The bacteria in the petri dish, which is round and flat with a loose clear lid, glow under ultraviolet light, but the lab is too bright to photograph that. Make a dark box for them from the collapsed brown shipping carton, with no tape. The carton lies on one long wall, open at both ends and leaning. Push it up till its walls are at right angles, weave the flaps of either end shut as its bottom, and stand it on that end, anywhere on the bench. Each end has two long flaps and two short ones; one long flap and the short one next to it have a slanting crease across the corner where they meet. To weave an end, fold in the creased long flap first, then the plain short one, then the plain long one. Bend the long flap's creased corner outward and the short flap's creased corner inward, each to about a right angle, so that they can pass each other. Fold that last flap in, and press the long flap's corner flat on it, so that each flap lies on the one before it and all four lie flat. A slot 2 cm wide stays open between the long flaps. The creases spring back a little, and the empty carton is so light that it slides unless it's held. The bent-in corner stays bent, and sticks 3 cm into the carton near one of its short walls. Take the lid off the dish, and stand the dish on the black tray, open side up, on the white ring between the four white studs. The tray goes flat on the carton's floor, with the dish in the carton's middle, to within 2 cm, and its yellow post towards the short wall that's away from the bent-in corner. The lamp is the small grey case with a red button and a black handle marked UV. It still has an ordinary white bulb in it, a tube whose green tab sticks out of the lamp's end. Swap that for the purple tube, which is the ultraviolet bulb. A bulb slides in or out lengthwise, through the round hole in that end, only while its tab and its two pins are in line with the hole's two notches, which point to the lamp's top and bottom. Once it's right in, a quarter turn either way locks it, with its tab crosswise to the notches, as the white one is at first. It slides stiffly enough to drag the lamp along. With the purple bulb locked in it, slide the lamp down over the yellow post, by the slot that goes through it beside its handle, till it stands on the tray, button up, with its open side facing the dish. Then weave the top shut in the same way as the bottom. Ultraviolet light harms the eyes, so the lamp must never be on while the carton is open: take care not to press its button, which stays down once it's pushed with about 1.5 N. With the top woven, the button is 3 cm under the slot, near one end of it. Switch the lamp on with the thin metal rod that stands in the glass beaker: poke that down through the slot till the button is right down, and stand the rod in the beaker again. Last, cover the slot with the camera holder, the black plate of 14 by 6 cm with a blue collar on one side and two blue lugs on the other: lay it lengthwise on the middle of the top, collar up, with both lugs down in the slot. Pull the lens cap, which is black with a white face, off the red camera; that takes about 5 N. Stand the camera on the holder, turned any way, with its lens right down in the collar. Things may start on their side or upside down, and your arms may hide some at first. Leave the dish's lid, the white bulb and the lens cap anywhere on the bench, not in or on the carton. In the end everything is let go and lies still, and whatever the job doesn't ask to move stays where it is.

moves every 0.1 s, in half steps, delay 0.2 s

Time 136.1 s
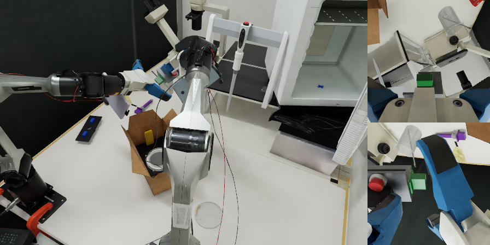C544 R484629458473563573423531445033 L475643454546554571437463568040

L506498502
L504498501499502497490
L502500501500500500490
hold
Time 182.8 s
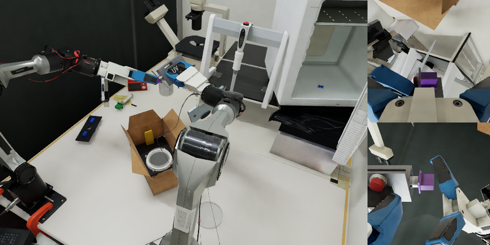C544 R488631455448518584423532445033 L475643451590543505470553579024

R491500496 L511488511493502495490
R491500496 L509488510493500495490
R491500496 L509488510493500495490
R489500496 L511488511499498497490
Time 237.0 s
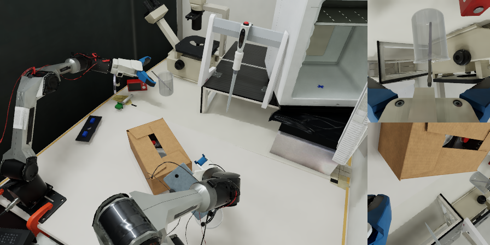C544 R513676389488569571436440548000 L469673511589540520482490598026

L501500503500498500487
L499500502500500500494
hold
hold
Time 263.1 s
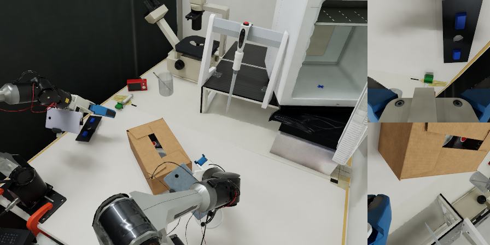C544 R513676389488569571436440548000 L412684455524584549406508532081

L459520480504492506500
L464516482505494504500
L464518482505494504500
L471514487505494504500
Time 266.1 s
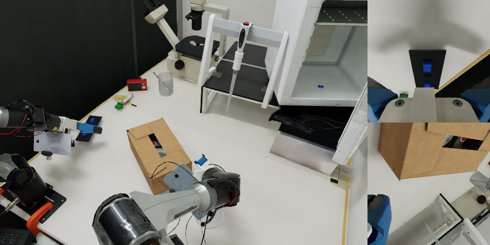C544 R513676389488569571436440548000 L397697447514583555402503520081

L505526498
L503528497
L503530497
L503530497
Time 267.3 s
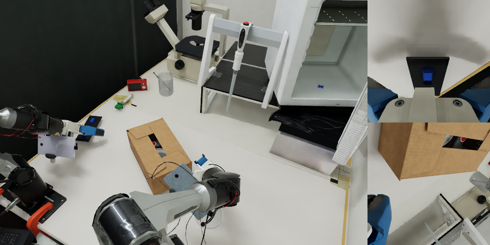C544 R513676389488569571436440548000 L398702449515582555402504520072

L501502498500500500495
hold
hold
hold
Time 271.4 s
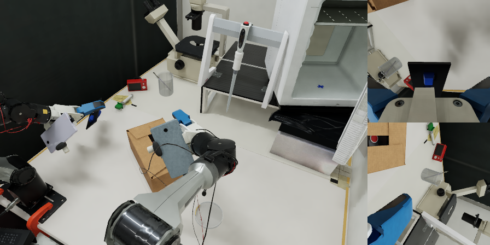C544 R494649407464549579468414539067 L414676443552567553425566490054

R443464553492488533500 L574404486492500448490
R458474535495492524500 L552424492497500463490
R458474535493494523500 L550424492497500464490
R454474540493492525500 L556418489494502461490
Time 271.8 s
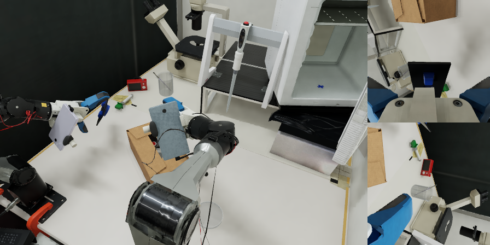C544 R486644416451545575481411541067 L425667439567557548444581482054

R462478532494494521500 L545426494496502466490
R461476534493492523500 L550422492494502466490
R454474540493492525500 L556420489490502464490
R461478534494492521500 L543434493492500471490
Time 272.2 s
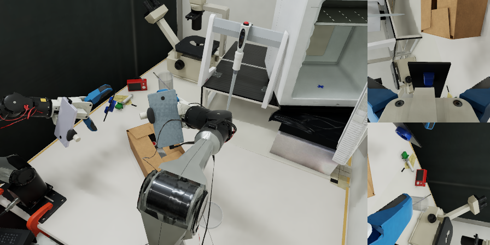C544 R480641421444541572489410543067 L433659436576547544458588478054

R458478535493492523500 L549432491489500468490
R453476538491492524500 L554428489486502465490
R460480532492492521500 L546436492488502470490
R474486518495496513500 L547432490487502472490
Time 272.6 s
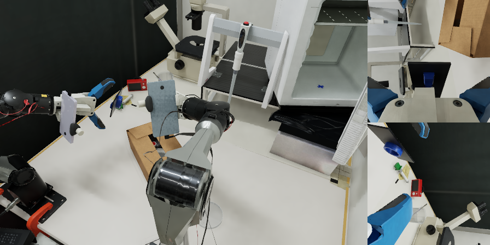C544 R474638427437537568498411546067 L440652433583539540471591471054

R486492508497498507500 L547432490487502473490
R490494505 L545434489487504473490
R492496503 L529450496491502479490
R492496503 L526454495494502483490
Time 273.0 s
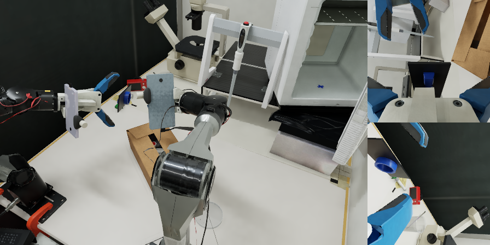C544 R471637430434535566502412548067 L448645431589530534483591463054

R492498503 L527458491495502485490
R495498502 L527458491495502485490
R497498503 L521460495495502485490
L518460498496500488490
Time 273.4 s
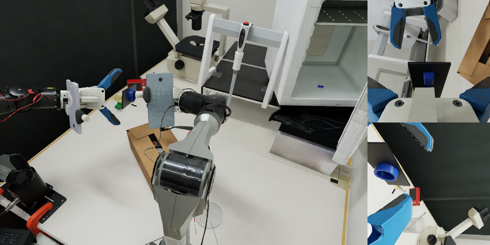C544 R471636430433535566503413549067 L452641429591525532490590457054

L516462498496502488490
L517464496498502489490
L517466496496502488490
L514466497497502490490
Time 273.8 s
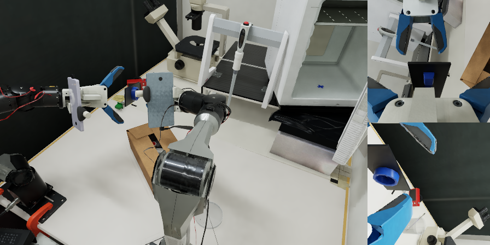C544 R470636431433534566503413549067 L455638428593522530494588454054

L511470498499502491490
L507472498502500494490
L504476500
L504476501
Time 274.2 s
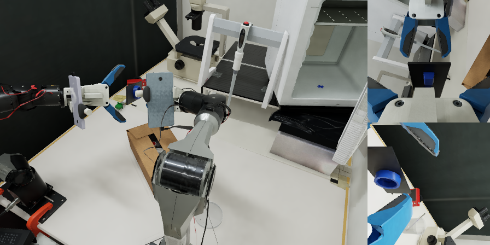C544 R470636431433534566503413549067 L456637428593521530496587451054

L501478503
L501478503
L502482501
L502488501
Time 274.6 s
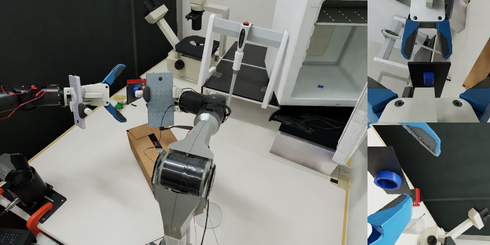C544 R470636431433534566503413549067 L457636428593520530497587451054

L500494500
hold
hold
hold
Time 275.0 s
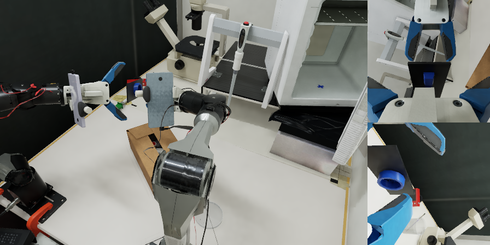C544 R470636431433534566503413549067 L457634428594519530498588452054

R490502509
R478506519503498499500
R482506519
R486508525
R490508526
R490506526
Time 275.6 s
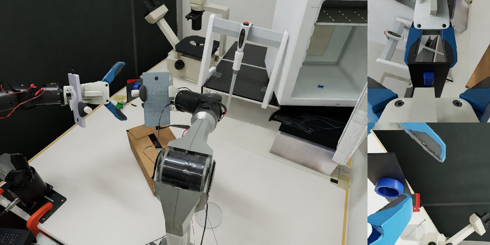C544 R466637432431534564503413549067 L457634428594519530498588452054

R497504520
R497504518505504498500
R497504518
R497506518
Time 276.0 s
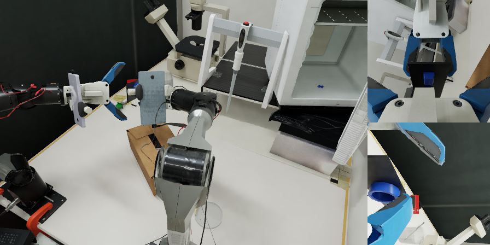C544 R463638435431534564503413549067 L457634428594519530498588452054

R495510518
R495510518
R499506515
R502502511503502497491
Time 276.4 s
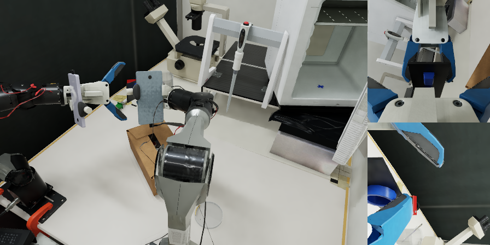C544 R461638437431533565504412548067 L457634428594519530498588452054

R507500509503502497491
R508500507503502497495
R507500505
R507502505
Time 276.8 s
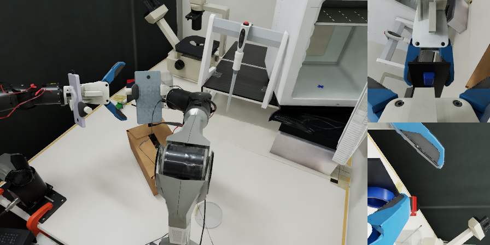C544 R461639438431533565504412548059 L457634428594519530498588452054

R507502505
R506502502501502498490
R504502501498502499490
R504502501498502499495
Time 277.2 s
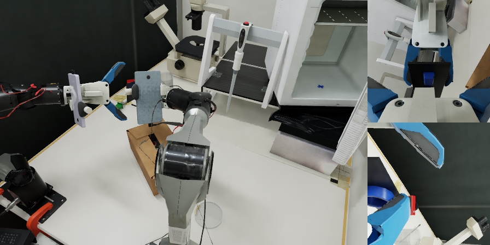C544 R461639438432532566503412547057 L457634428594519530498588452054

R504502501500500500495
R504500501500500500495
R502500501500500500486
hold
hold
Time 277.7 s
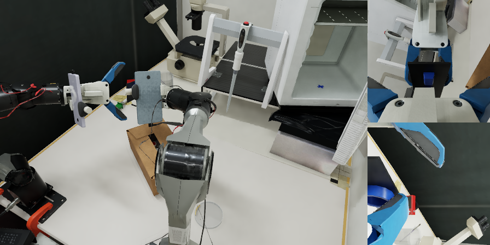C544 R461639438432532566503412547054 L457634428594519530498588452054

hold
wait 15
R500500500500500500514
R500500500500500500510
R500500500500500500505
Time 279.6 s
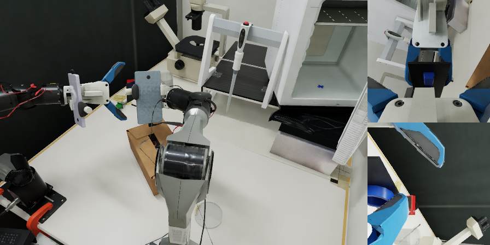C544 R461639439432532566503412547055 L457634428594519530498588452054

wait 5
R505500498
R508500497
R508500497
R504500495
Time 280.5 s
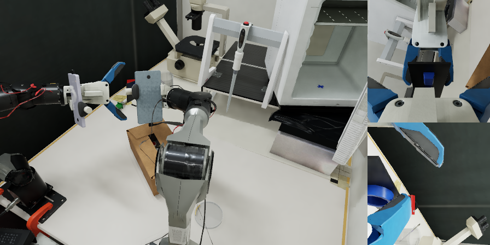C544 R461639439432532566503411546062 L457634428594519530498588452054

R500500496498500499477
R498500495498498499477
R498500495500498500488
R499498497
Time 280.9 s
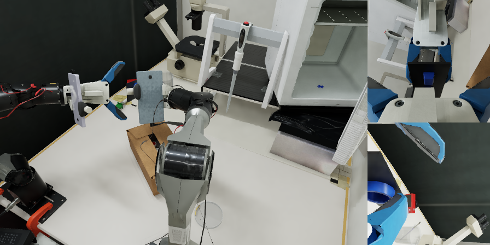C544 R462639439432533566503412547046 L457634428594519530498588452054

R497498497
R497498497
R497498497500500500488
R497498497500500500488
R497498497500500500489
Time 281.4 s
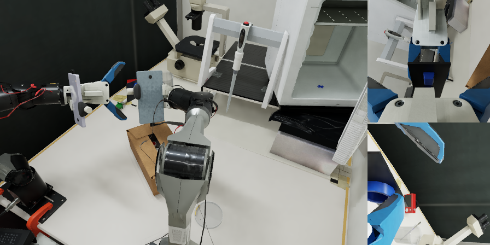C544 R462639439432533566503412547041 L457634428594519530498588452054

hold
hold
hold
hold
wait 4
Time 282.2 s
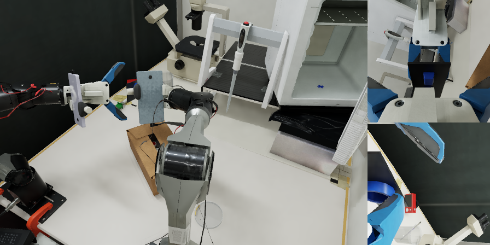C544 R462639438432533566503412547040 L457634428594519530498588452054

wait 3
L500500500500500500527
L500500500500502500527
L500500500500502500517
hold
L502498494
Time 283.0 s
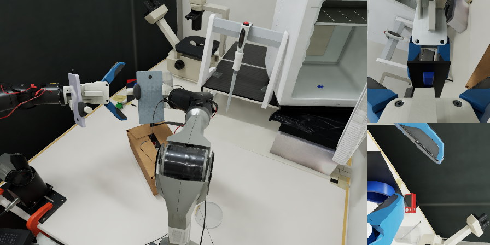C544 R462639438432533566503412547040 L457634428594519530498588452078

L502498494
L501498496
hold
hold
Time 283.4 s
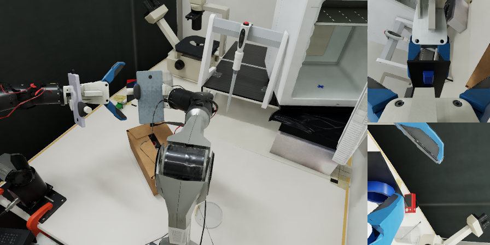C544 R462639438432533566503412547040 L457634428594519529497588452079

L476494495
L451490488498498499500
L429496490511494504500
L416506489524490509500
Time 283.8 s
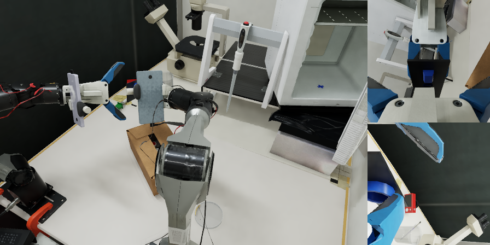C544 R462639438432533566503412547040 L455633428594519529497588452079

L438512495522492510500
R504508495505496487490 L460526525514492518500
R508514490509492476490 L475536553509490527500
R509514488510492474490 L482536557507490526500
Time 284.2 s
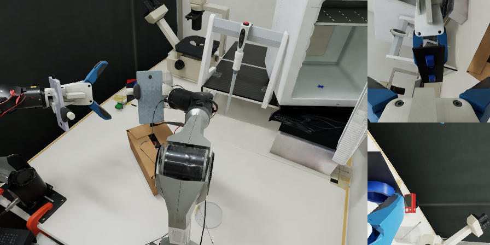C544 R462639438432533566503412547040 L444632427592518535496593462079

R511510487514490469490 L489538568506492530500
R511508487515490467490 L493542574504494534500
R511504489516492470490 L496538567503496531500
R513504488516490470490 L494540571505496532500
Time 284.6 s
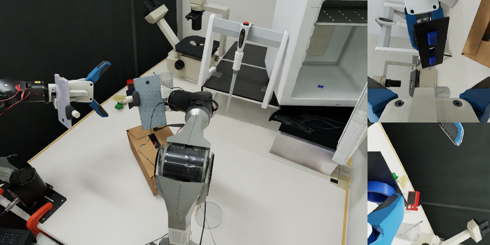C544 R463642436434540564488411544040 L442638436587531539483592466079

R513506488517490468490 L493540574507496533500
R513508490514490469490 L493536573506498530500
R513510490514490469490 L489532577507496531500
R513512488512490468490 L487532583507498533500
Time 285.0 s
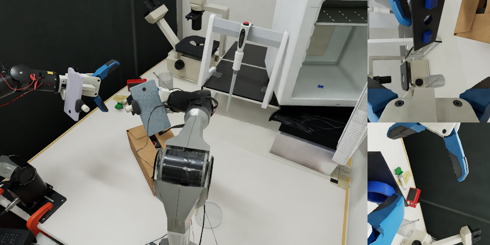C544 R464643434437546562471411536040 L442644447579545541466588468079

R514508491514490469490 L484528580509496531500
R514510491514490469490 L481524583510496530540
R516510491515488467490 L480524586512496530540
R516510491514490469490 L479520582512496530527
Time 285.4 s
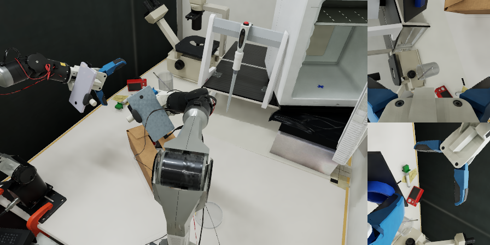C544 R465646431440552561455415529040 L440650460570557543450582471087

R516510491514488469490 L476518585514496531508
R515510489513488466490 L473514588514494531500
R514512491512488468490 L474512584514494529500
R516512491512488468490 L475512587514494529500
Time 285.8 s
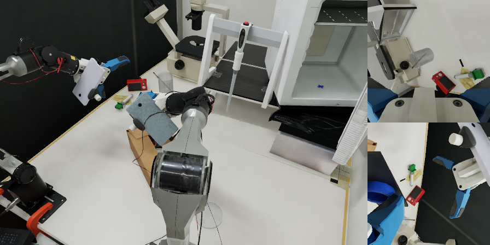C544 R466648428443558559441422519040 L437654473559566547437574475121

R518512492514486469490 L475514587514496531500
R518510492514488469490 L477512583514496529500
R516512491514486469490 L481518583514496531500
R517512489513484466490 L485524584513496533500
